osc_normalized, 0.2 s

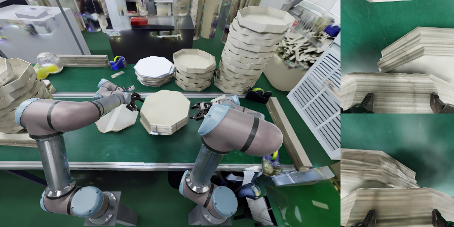R 553 -207 161, 16 82 -54, -98 19 0, 88. L 618 142 157, -16 -82 -55, 98 -18 -1, 88. Camera -116 -54 970, 63 -1 -77, 0 -100 1

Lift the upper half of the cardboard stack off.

[-0.063, -0.001, 0.001, 0.000, 0.000, 0.000, -1.00, -0.070, 0.000, 0.000, -0.002, 0.000, 0.007, -1.00]
